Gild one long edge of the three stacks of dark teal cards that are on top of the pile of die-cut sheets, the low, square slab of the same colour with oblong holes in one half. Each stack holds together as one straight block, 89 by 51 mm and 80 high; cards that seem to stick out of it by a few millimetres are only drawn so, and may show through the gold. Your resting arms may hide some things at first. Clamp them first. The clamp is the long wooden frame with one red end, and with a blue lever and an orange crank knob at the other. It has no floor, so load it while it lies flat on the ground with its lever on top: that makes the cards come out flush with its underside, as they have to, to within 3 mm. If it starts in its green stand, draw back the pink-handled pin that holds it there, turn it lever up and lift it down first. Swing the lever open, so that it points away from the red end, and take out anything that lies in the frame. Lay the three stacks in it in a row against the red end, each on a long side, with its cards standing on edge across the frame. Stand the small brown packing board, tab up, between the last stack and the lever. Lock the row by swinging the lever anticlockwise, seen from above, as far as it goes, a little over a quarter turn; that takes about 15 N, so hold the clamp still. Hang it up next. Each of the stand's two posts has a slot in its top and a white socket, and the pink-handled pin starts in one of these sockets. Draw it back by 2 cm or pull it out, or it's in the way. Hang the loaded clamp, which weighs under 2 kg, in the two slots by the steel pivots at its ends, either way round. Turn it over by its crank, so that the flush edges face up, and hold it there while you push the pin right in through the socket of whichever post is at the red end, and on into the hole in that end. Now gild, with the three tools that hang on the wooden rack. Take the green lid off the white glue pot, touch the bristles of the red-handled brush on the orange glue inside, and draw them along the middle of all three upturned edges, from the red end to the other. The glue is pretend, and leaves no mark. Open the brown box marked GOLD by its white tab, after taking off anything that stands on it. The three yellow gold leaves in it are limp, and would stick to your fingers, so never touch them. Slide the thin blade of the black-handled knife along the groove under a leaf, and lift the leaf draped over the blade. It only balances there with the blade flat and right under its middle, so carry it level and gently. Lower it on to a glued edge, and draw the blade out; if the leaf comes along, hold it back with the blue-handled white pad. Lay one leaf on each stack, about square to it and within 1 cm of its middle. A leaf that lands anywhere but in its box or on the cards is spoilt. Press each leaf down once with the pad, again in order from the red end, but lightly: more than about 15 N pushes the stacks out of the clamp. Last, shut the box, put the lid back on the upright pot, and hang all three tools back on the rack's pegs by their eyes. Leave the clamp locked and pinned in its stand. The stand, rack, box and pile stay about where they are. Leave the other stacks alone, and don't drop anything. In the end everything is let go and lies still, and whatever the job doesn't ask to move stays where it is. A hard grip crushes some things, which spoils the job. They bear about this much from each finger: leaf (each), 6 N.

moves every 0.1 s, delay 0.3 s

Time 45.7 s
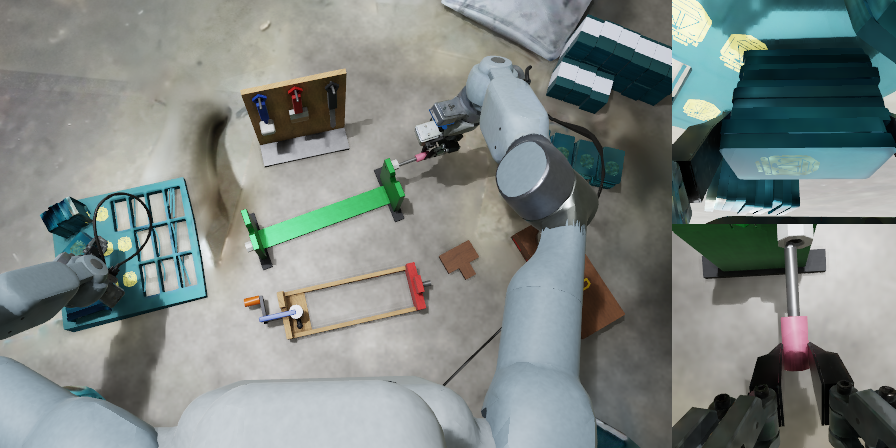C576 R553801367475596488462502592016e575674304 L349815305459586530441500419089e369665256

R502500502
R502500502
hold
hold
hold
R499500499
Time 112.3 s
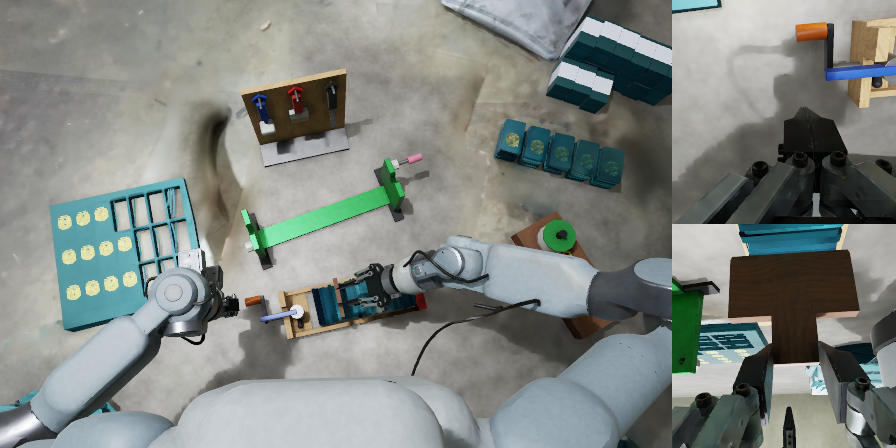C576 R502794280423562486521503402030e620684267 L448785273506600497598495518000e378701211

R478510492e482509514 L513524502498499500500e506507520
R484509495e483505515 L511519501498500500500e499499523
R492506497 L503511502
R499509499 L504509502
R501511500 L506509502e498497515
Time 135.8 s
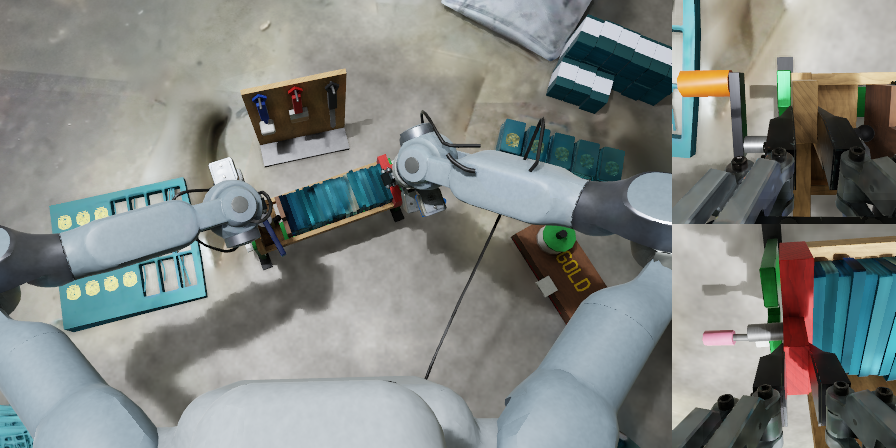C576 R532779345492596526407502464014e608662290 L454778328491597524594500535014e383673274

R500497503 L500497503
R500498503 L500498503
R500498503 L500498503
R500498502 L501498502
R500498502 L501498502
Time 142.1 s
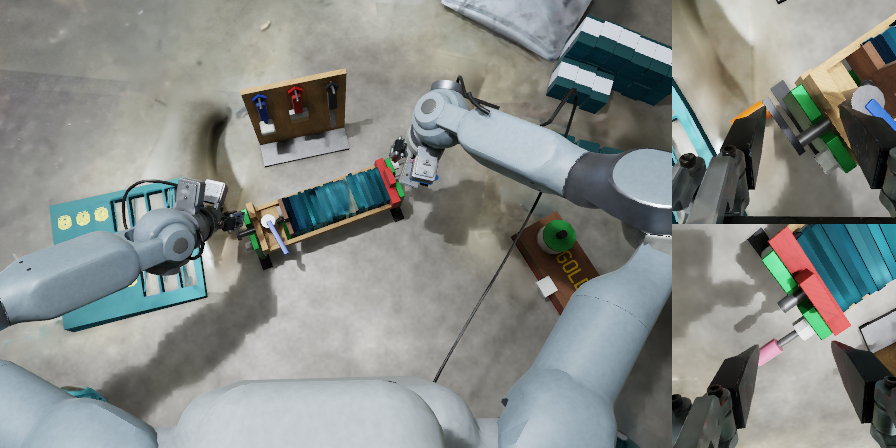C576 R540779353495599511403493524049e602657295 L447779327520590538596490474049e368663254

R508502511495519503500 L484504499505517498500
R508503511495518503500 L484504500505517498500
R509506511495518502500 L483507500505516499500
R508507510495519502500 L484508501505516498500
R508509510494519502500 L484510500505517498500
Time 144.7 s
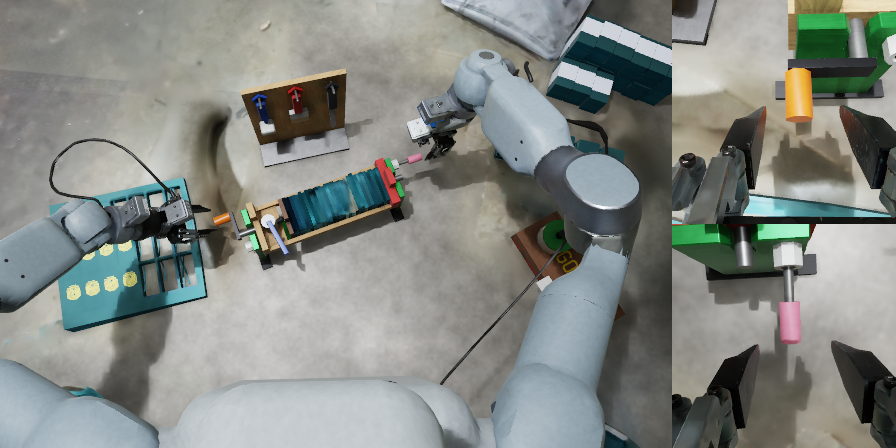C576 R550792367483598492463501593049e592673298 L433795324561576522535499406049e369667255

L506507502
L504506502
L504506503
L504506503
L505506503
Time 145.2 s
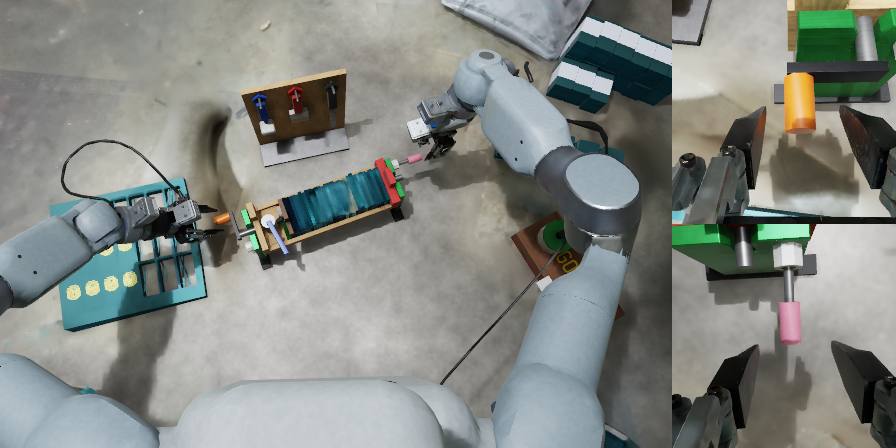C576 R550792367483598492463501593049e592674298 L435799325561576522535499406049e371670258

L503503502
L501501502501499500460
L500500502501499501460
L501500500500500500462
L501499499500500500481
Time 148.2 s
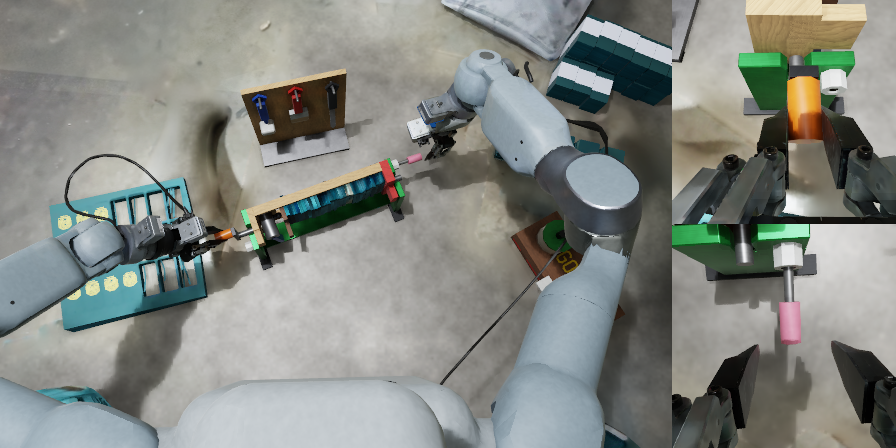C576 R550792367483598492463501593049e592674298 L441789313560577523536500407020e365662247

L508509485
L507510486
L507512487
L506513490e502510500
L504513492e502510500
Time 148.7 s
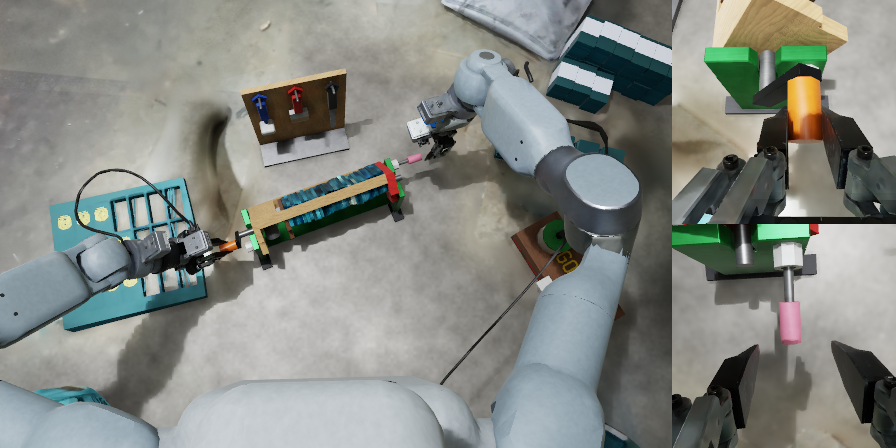C576 R550792367483598492463501593049e592674298 L444792307560576524536500407020e365663246

L502508496
L502507497
L501507498
L501508497
L501505498
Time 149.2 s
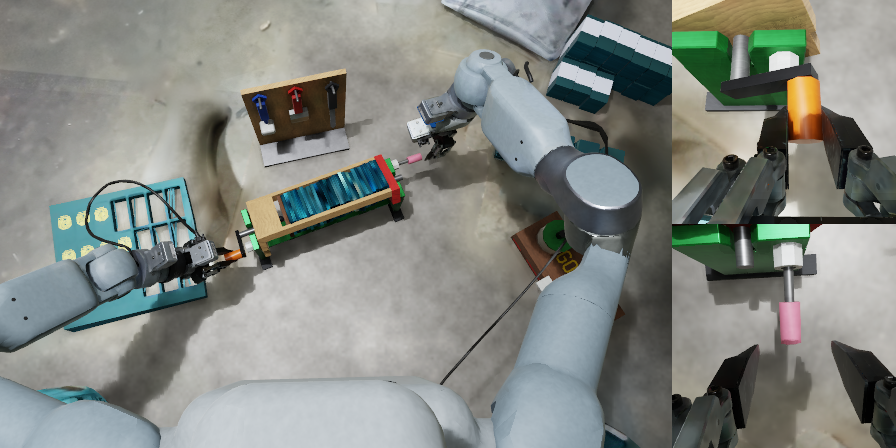C576 R550792367483598492463501593049e592674298 L445797303560576523536500407020e365666247

L501505499
L501507499
L501508499
L500505499
hold
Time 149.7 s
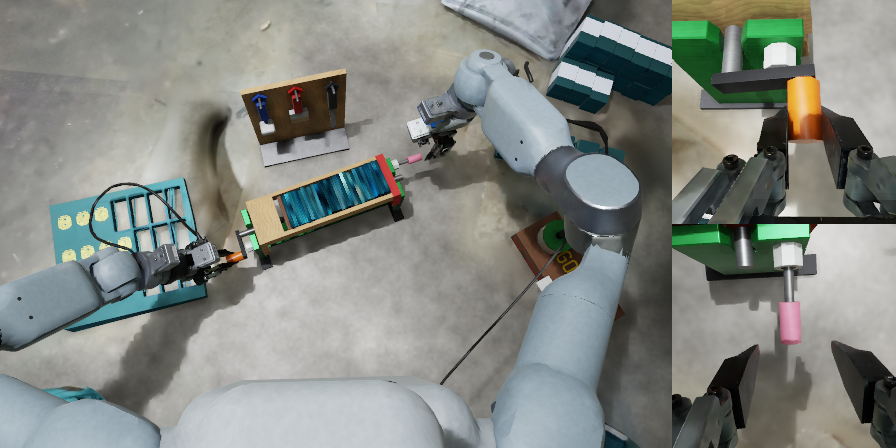C576 R550792367483598492463501593049e592674298 L445800303560576523536500407020e366668248

hold
hold
hold
R498509499
R496516498
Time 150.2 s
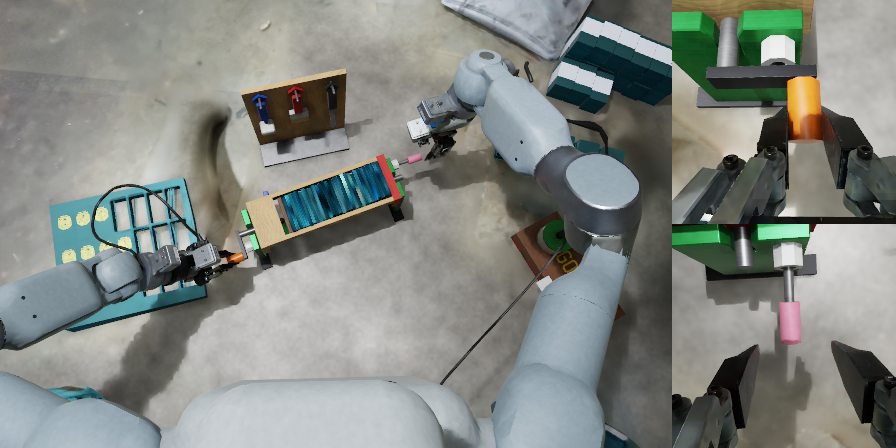C576 R550792367483598492463501593049e591674298 L446801302560576523536500407020e367669248

R495518496
R498510497
R499508498
R499509499
R498510498
R498508498
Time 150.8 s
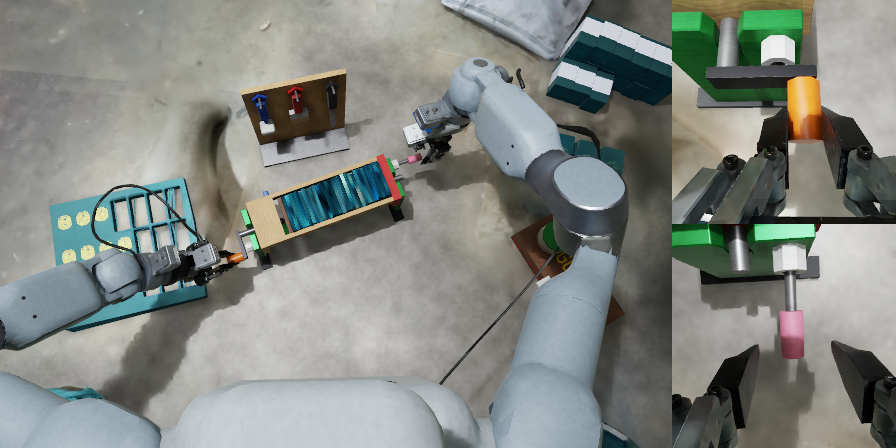C576 R549797366483598493463500593049e589677298 L446802302561576523536500407020e367669248

R499508499
R498508498
R499508498499500499500
R499505499
hold
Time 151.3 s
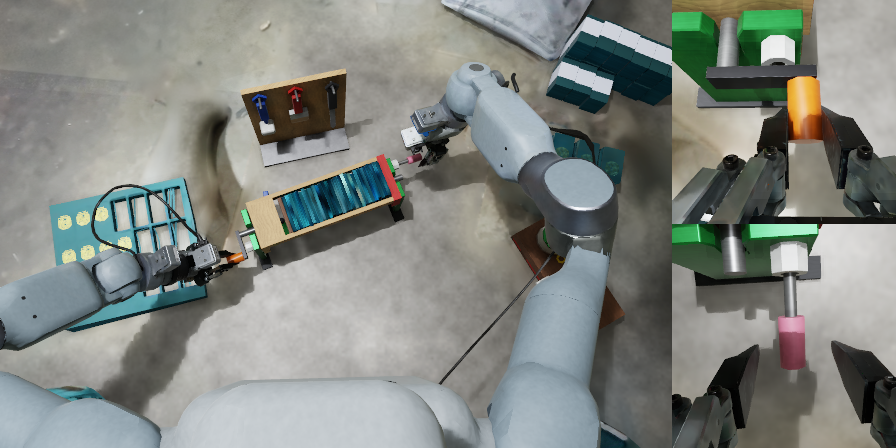C576 R548801366483598493463500593049e587679298 L446802302561576523536500407020e367669248

R501500499500500500460
R500500498500500500460
R500500499500500500460
R499500500500500500479
R499500500500500500484
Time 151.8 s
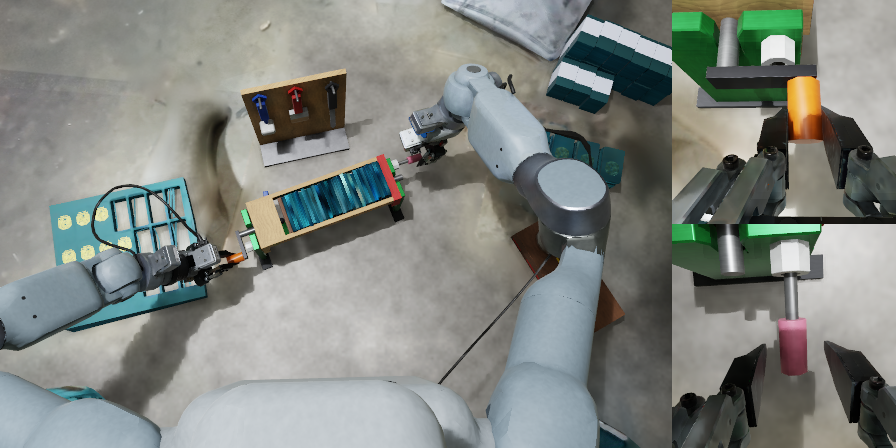C576 R548803365483598492463501593030e585680298 L446802302561576523536500407020e367669248

R499500500500500500484
R499500500500500500484
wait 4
R500498500501500497490
R500496500502500494490
R497497499502499496490
R494498498
R496499498
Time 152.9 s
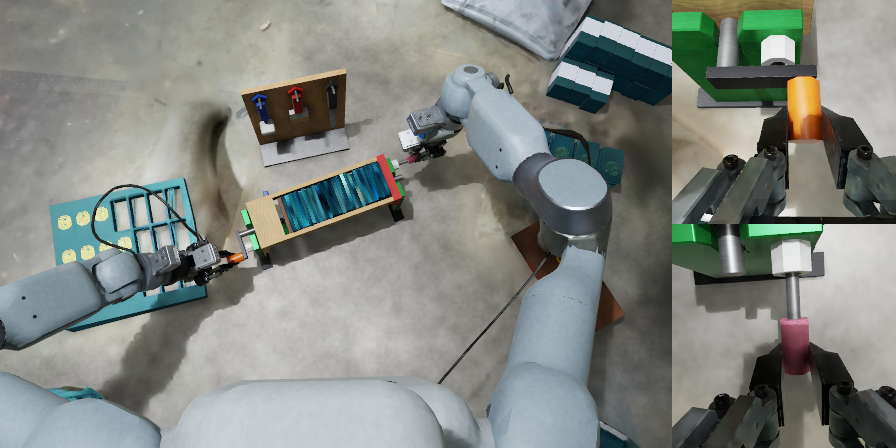C576 R548802365486599493464502593017e585680298 L446802302561576523536500407020e367669248

R496499498
R496499498
R496499498
R496499498
R495499498
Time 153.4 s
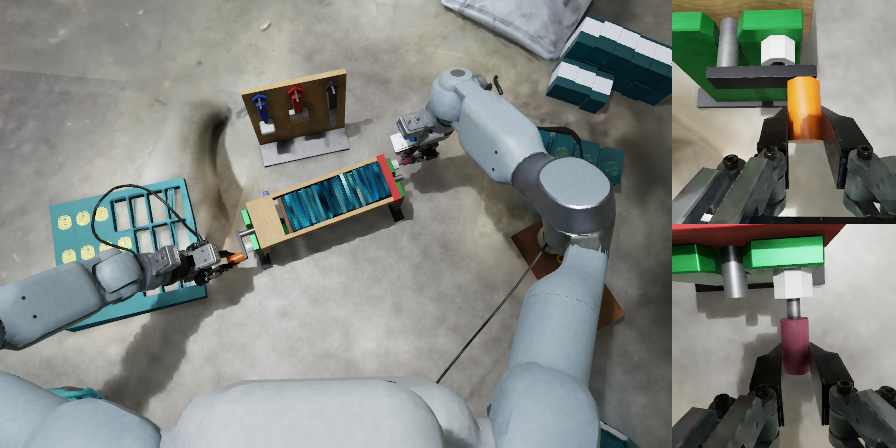C576 R544802364488599494463502593017e586678298 L446802302561576523536500407020e367669248

R494499498
R494499498
R494499497
R491499496
R491499497
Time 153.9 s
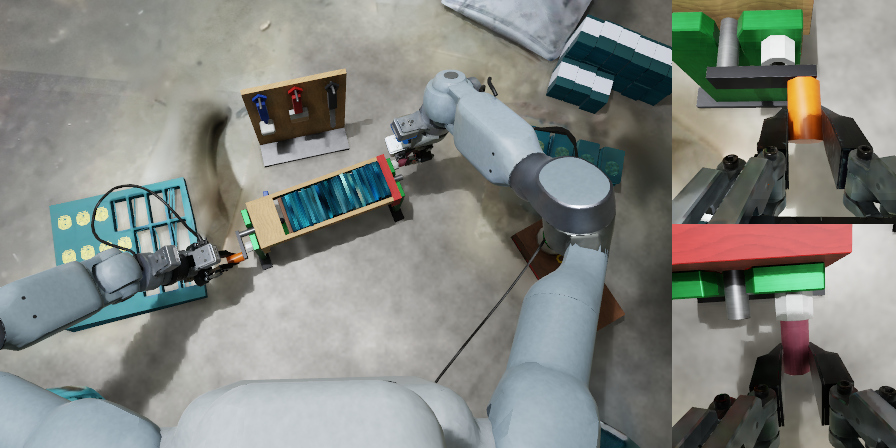C576 R542802363489599494463502593017e586678299 L446802302561576523536500407020e367669248

R492499497
R492499497
R491499497
R491499497
R492499497
R492499497
R491499497
R495499498499499502529
R499499500499499502529
R502500501500499501524
R506500501500500500508
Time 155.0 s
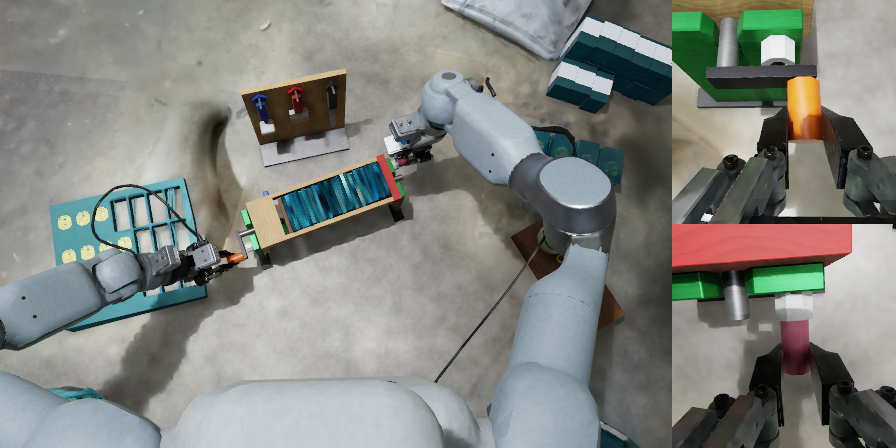C576 R541802363490599494464502593018e586678299 L446802302561576523536500407020e367669248

R508486502500502501540
R512473504499504502540
R514468509500504503540
R517485511500507508529
R523502511499511512517
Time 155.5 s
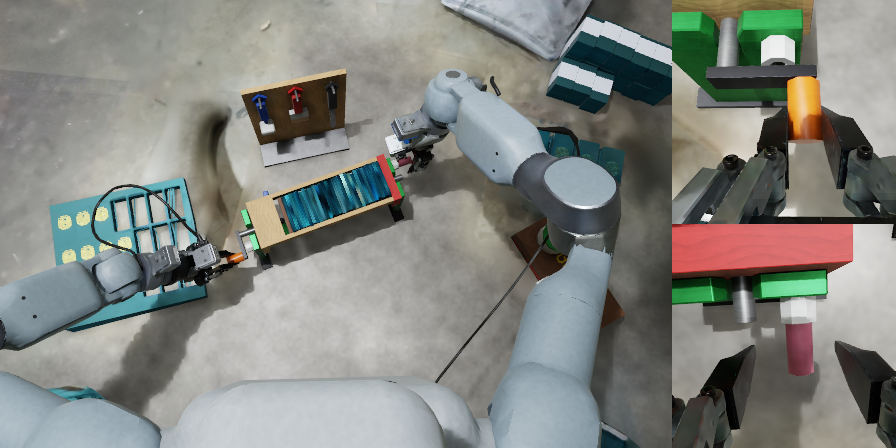C576 R542799362487599493464502593063e588678298 L446802302561576523536500407020e367669248

R534513513498515512508
R534515513498516512500
R533514512498515512500
R533514510498515512500
R533510507499515512500
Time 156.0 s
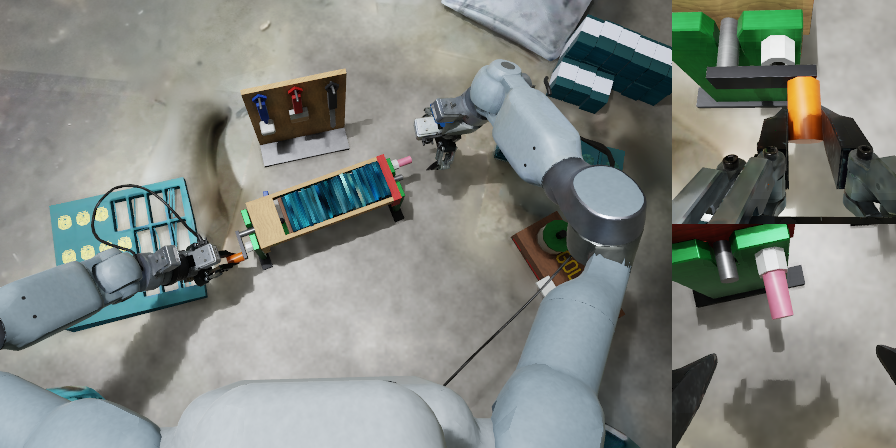C576 R551795368468595496480498598101e594679294 L446802302561576523536500407020e367669248

R534508504500515512500
R534504500501515513500
R532502496501515513500
R533498492501514512500
R531496490502514513500
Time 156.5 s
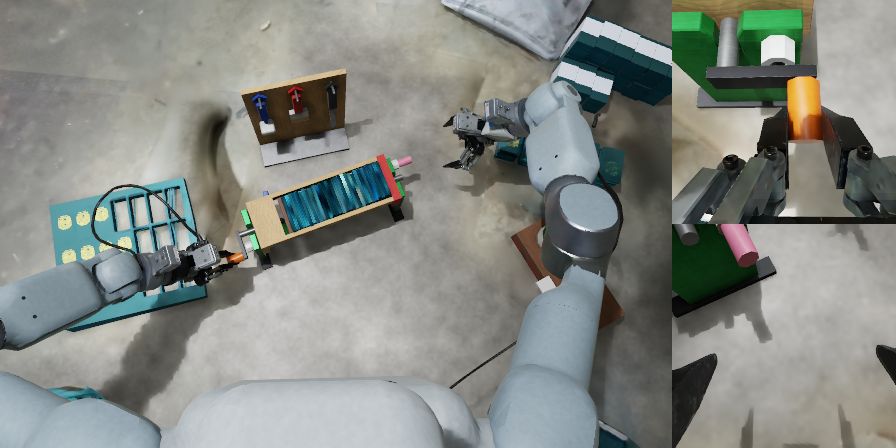C576 R564798372446584505505497600101e591689290 L446802302561576523536500407020e367669248

R529492486504514513500
R525490483504513513500e551500459
R521485478504511514500
R518486478505511513500
R523487476505512512500
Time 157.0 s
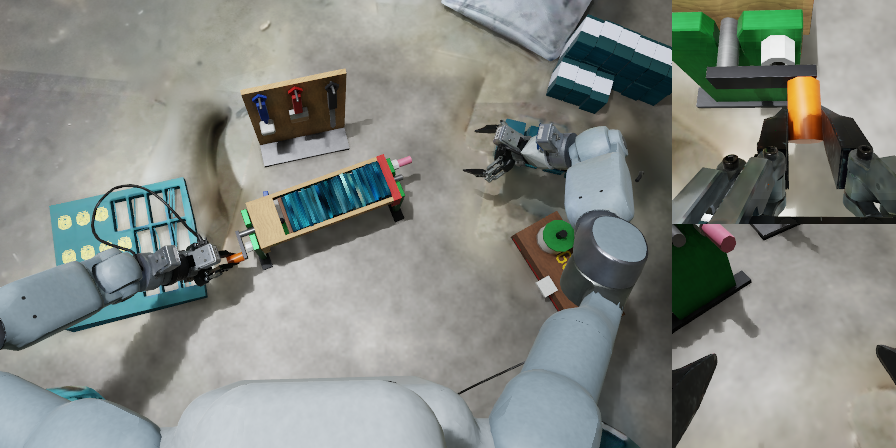C576 R579795368432568526532495595101e601694279 L446802302561576523536500407020e367669248

R523488475504512512500
R523491476503511510500
R526493477503511509500
R528495478503512507500
R529498476502512506500
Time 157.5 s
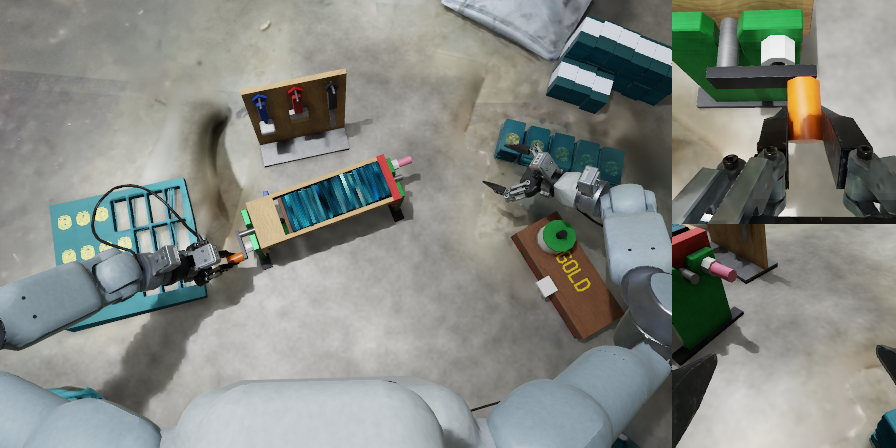C576 R591788358427548548553496585101e618694258 L446802302561576523536500407020e367669248

R529499476502511505500e511501468
R529502477502511503500e508502470
R530503480501511502500
R530505480500510501500
R530506480499509500500
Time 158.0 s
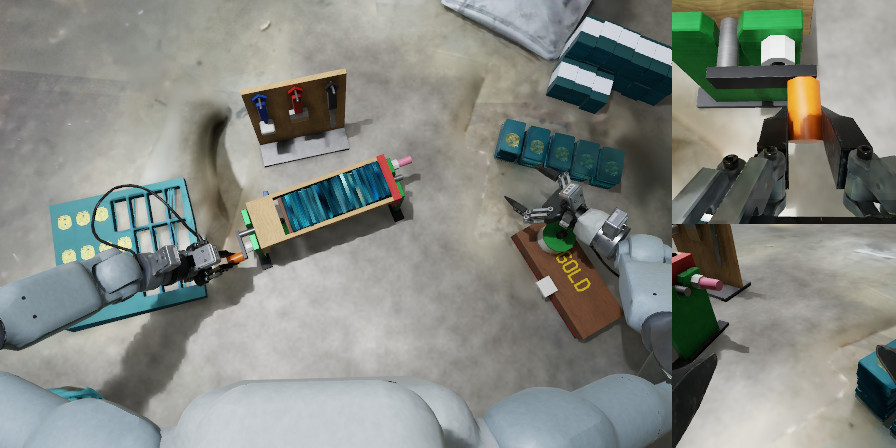C576 R605785347434537565570499571101e624694243 L446802302561576523536500407020e367669248

R529508478499509499500
R528508477498510498500e507494475 L500500500500500500525
R526509475497510498500e508492474 L500500500500500500525
R524506475496511499500 L500500500500500500522
R522508473495511498500 L500498505501500500507
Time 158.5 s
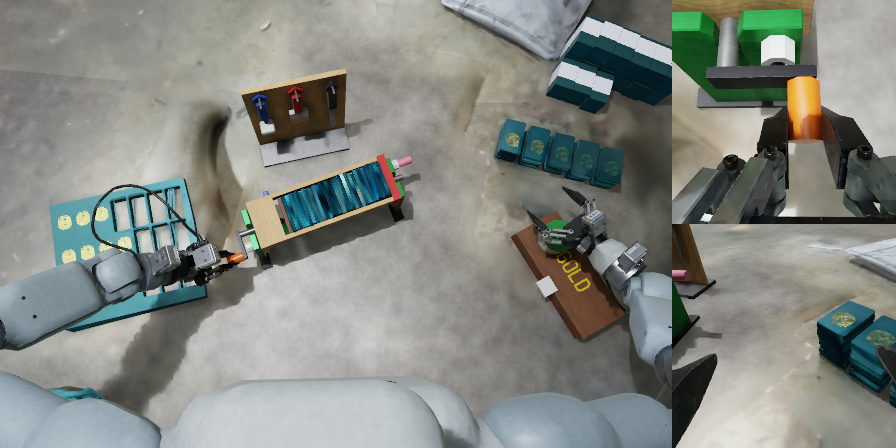C576 R619788337447537576582500557101e628691233 L446802302561576523536500407021e367669248

R517509470494511498500 L500498505
R513510468493510498500 L500498504
R509509466492510497500e510475482 L499499503
R506509468492510497500e509476484 L499499502
R501504479495506499500
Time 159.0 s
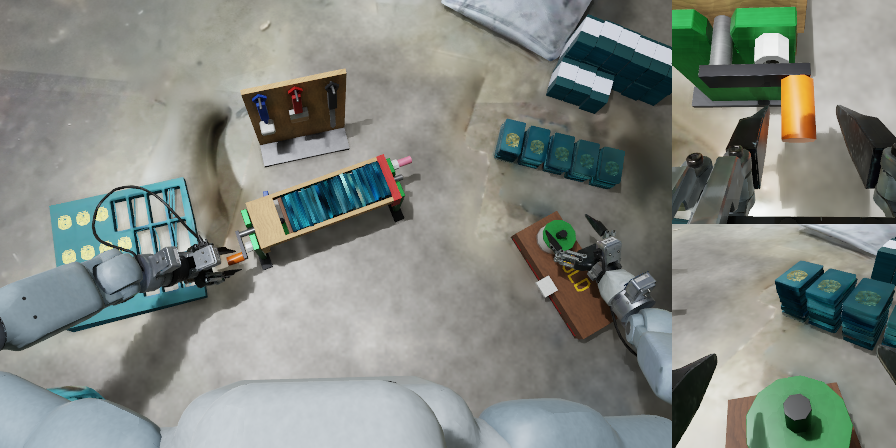C576 R632793324466545583593500538101e632684223 L446802302561576523535500406044e367669248

R499502486496503500500 L494493498
R502501490496503499500 L490488496
R501502489497503499500 L489487496
R499502490497502499500e501495493 L493489496
R500501492e501496492 L494491497
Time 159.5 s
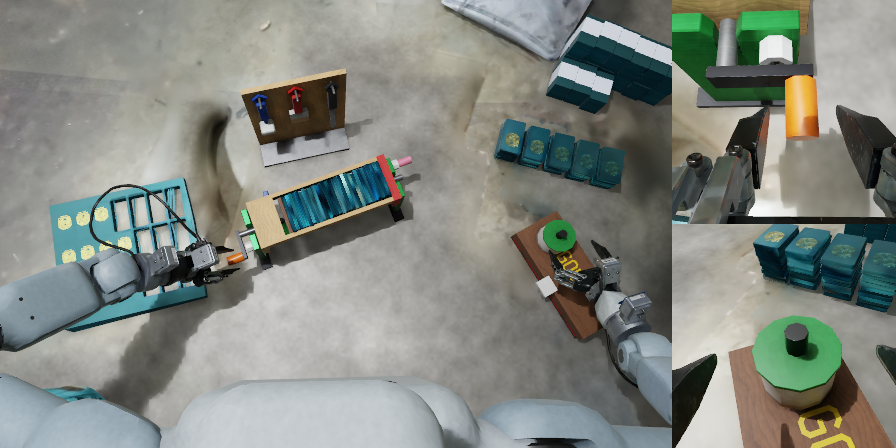C576 R635796313479554581597501525101e636675218 L444800302561576523535500406044e366668247

R502498496499502500500 L496493497
R501500496 L496494498
R500500496499501499500 L496494497
R502500496498502499500 L495494498
R501500496 L496494498
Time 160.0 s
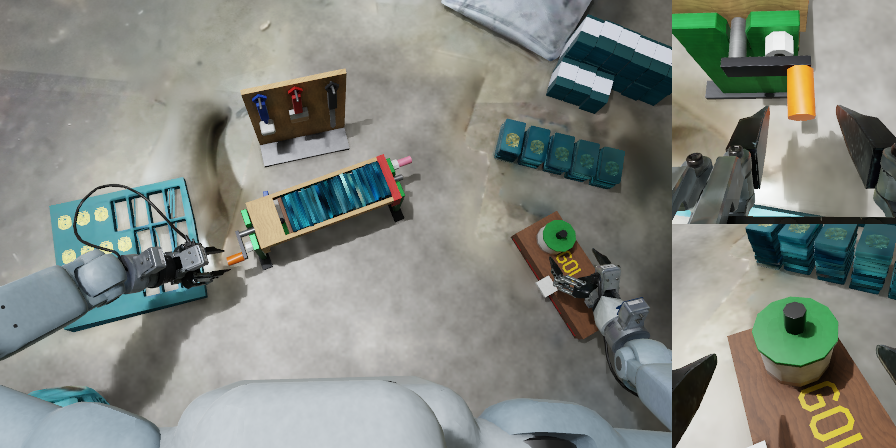C576 R635797309482558580598501521101e636672216 L441795300561576523536500407044e364664243

R500500497e500499494 L498496499
Re499501494
hold
hold
hold
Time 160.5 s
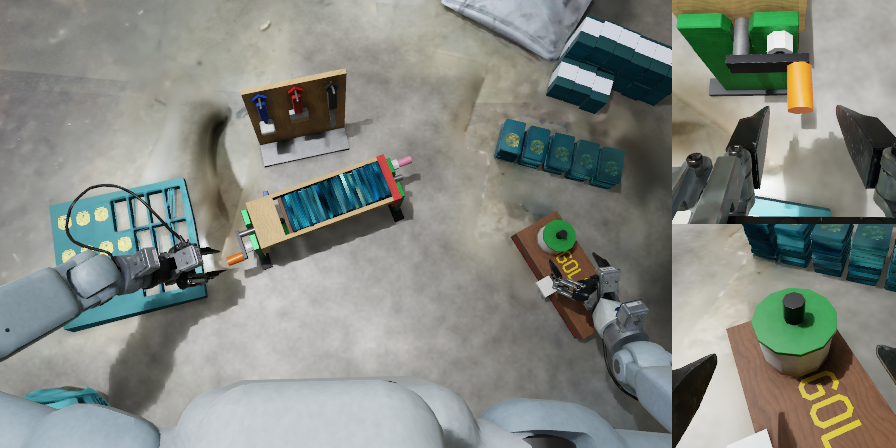C576 R635798307485560579598501519101e636671215 L439793300561576523536500407044e363662241

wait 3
R499511509
R498522517
R499522522
R502517521501501499500
R502514517
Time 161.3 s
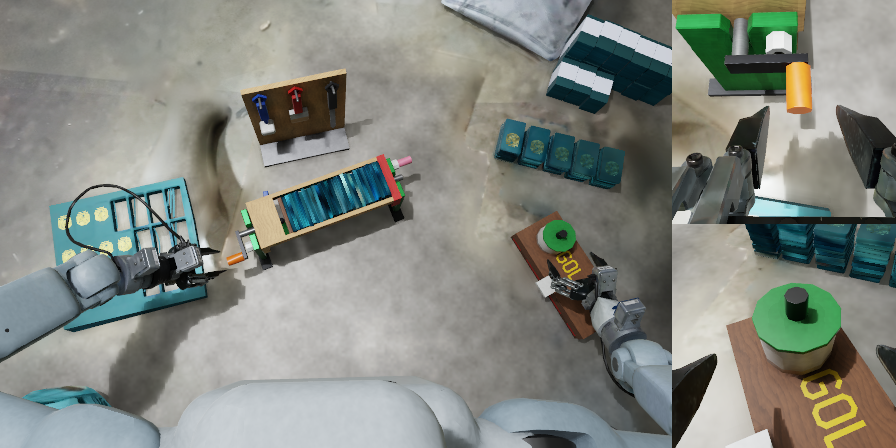C576 R634801309484560578598501520101e635674214 L439793300561576523536500407044e363662241

R501508510
R501506508
R500506509e493513498
R499506509e493514498
R502504509
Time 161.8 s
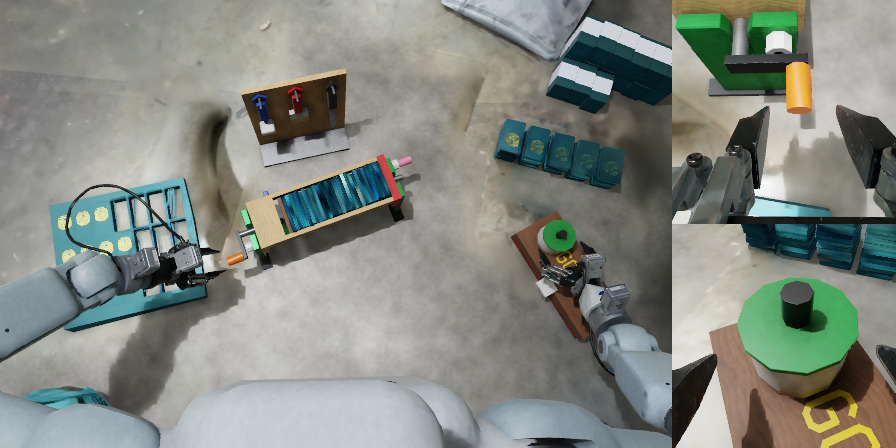C576 R634808316484560579598500519101e631686215 L439793300561576523536500407044e363662241

R502505507
R500504508
R500504507
R500504506
R500502503500500499492
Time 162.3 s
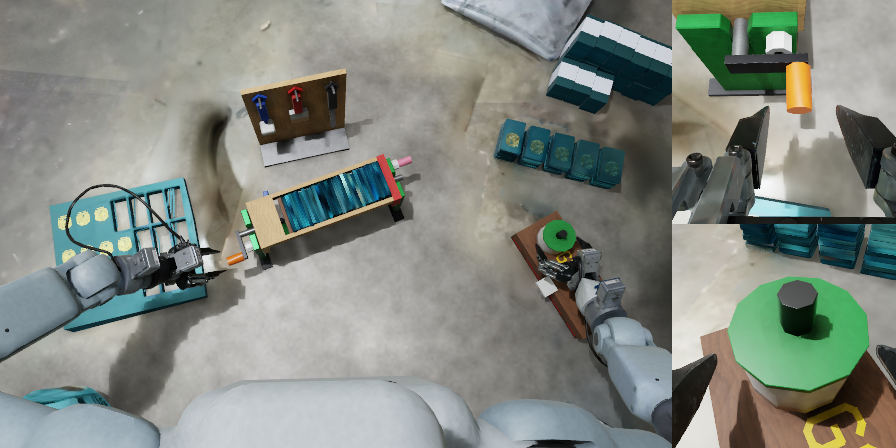C576 R633811320484560579598500519101e628691215 L439793300561576523536500407044e363662241

R500501501500500499492
R500500501500500500484
R500500501500500500484
R501500501500500500484
R501500501500500500484
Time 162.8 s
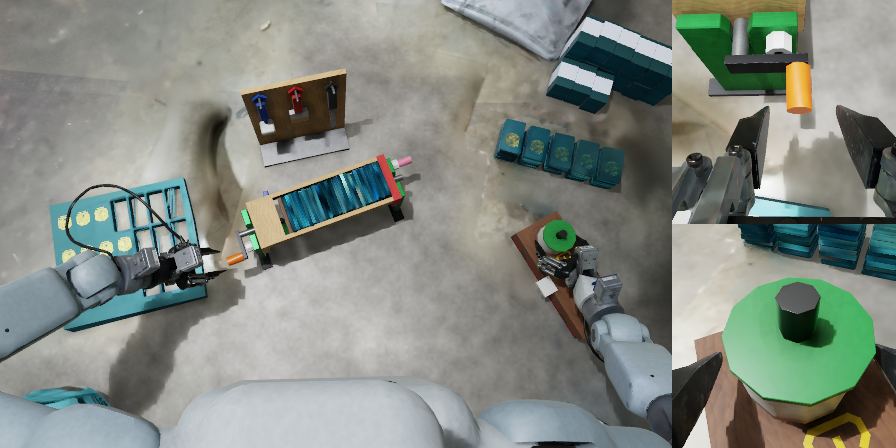C576 R633813321485560579598500519093e627693216 L439793300561576523536500407044e363662241

R501500501500500500484
R500500500500500500484
R500500500500500500484
R500500500500500500492
R500500500500500500492
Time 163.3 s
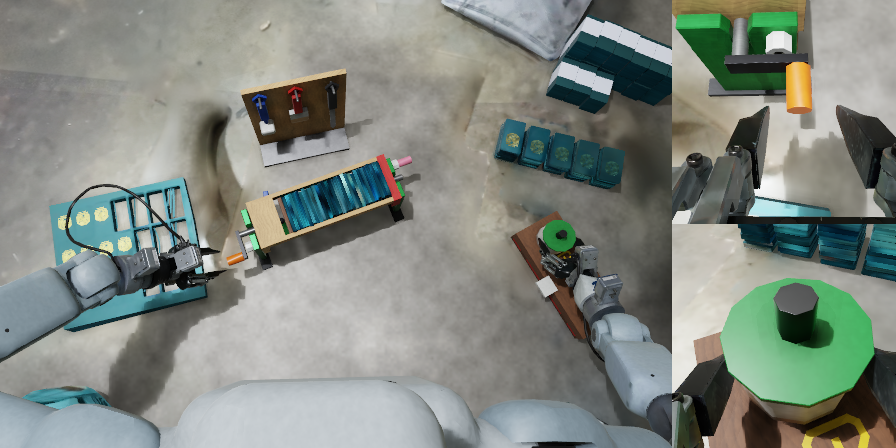C576 R633813321485560579598500519074e627693216 L439793300561576523536500407044e363662241

R500500500500500500492
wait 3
R493484499
R487467498500498500490
R473475496501495501490
R464493495501494501490
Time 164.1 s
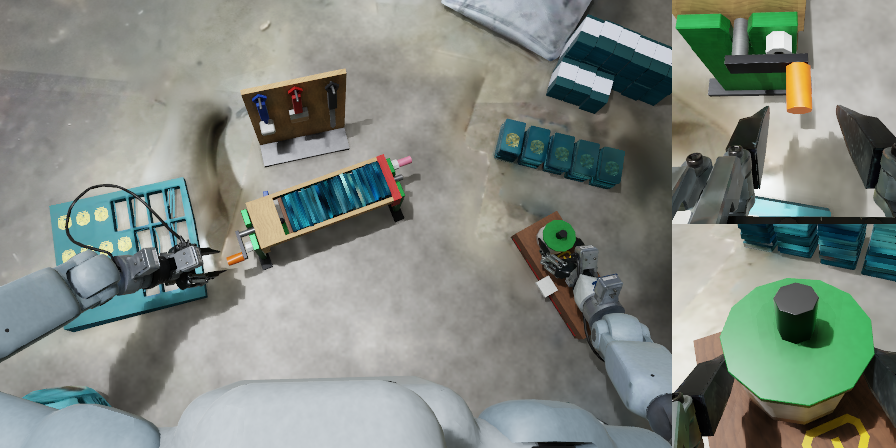C576 R633812321485560579598499519074e628692216 L439793300561576523535500407044e363662241

R458504491500494501490
R462503493500495501490
R463502494500495501490
R463502493500494500490
R463502493501494501490
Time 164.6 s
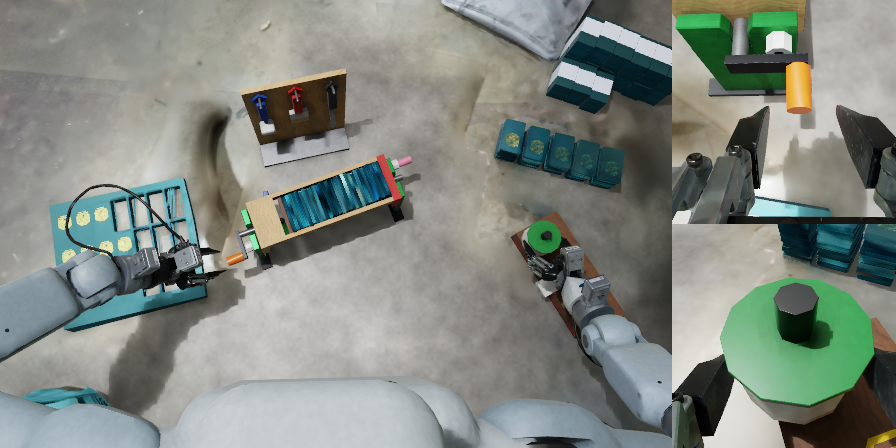C576 R620806319479560577596499526074e631684214 L439793300561576523535500407044e363662241

R463502494501495501490
R463502494500495501490
R462501495500495501490
R463501496501495500490
R462501495501494501490
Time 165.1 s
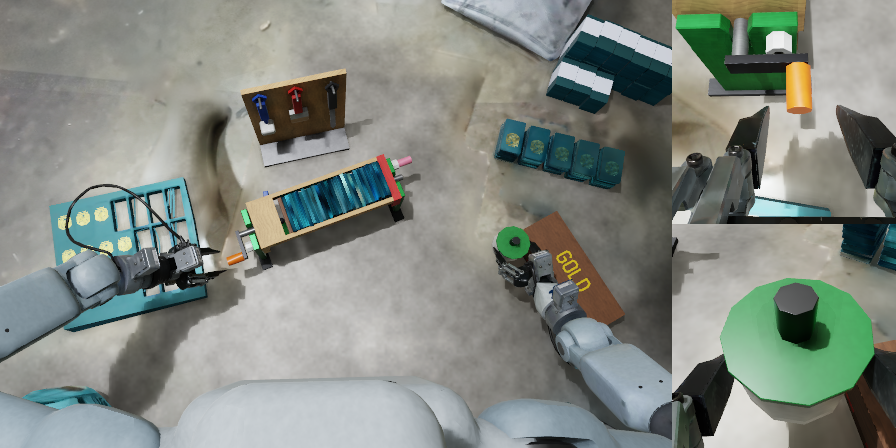C576 R602808316472560575593499536074e630686214 L439793300561576523535500407044e363662241

R463501495500494501490
R464501496500495501490
R463500496501495501490
R462501495501495501490
R463501496501495501490
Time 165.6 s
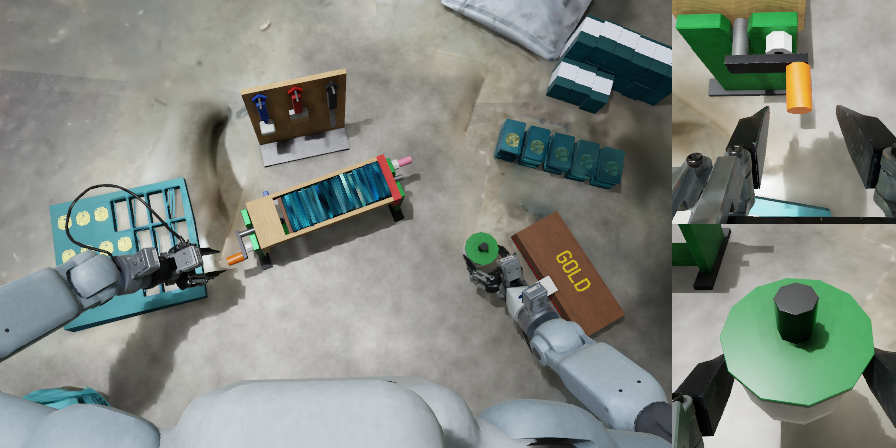C576 R584810313465561571589499545074e629690213 L439793300561576523535500407044e363662241

R463501496501495501490
R464501496500495500490
R463500495500495500490
R463499497501495501490
R462500496501495501490
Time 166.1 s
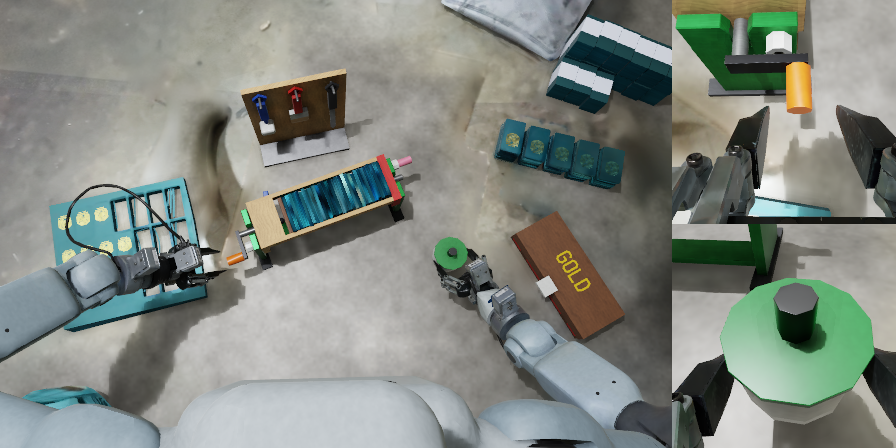C576 R566812310458560568585499553074e626695213 L439793300561576523535500407044e363662241

R463501496501495501490
R463500495501494501490
R464501495500494501490
R464500496500495501490
R463500496501495501490
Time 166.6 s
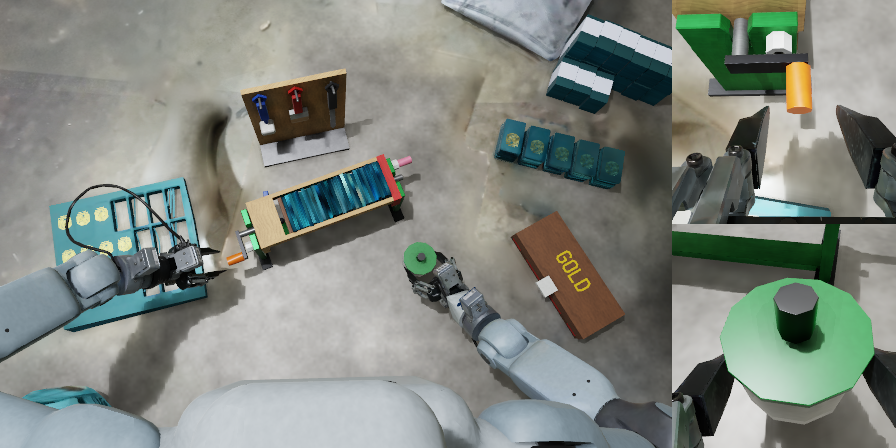C576 R548814307452560564579499561074e622700214 L439793300561576523535500407044e363662241

R462500496501495501490
R463501495500495501490e491512509
R464500496500495501490e490511510
R463500496501494500490
R463500496501495500490
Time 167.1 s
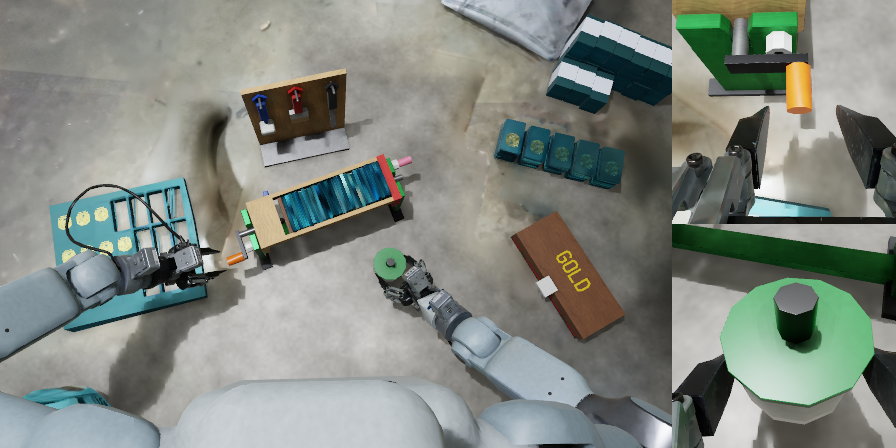C576 R530816304446560559573500568074e617707215 L439793300561576523535500407044e363662241

R464501495501495501490
R464501495501495501490
R465502495500495500490
R464502495500495501490
R464501495500495501490
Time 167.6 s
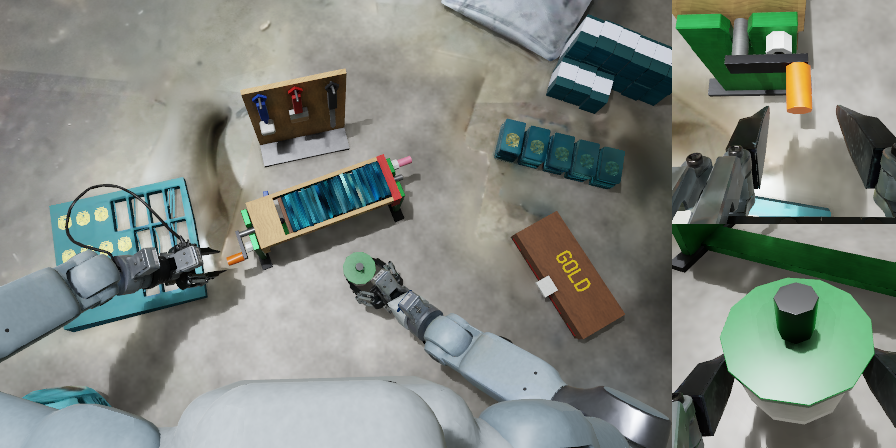C576 R512817301441560554567499575074e611713219 L439793300561576523535500407044e363662241

R465502495500494500490
R478500498501496500490
R482501499501498501490
R481504498500498500490
R477502497500497501490e489507510
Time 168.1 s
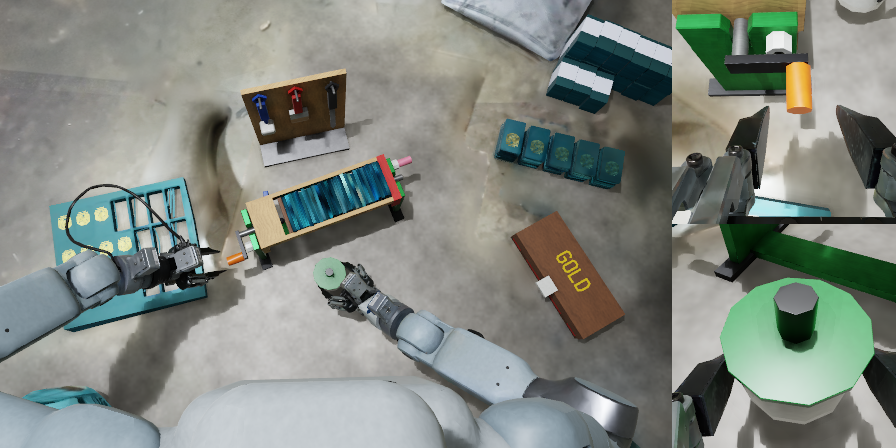C576 R495818298436560547559500581074e603719222 L439793300561576523535500407044e363662241

R486500500e495503508
R495505501
R497508501
R497509501
R497507501
